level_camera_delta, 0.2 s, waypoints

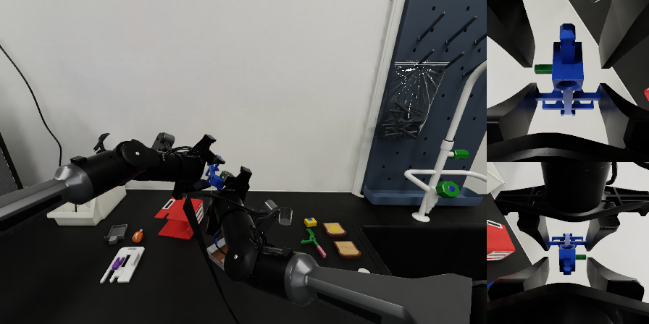R -47 256 468, -28 -7 96, 51 -86 9, 50. L -75 246 517, 51 38 77, -50 86 -8, 64. Camera 531, 0 39 92, 100 0 0

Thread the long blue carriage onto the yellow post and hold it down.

R499496500501500500501 L500500500500500500459
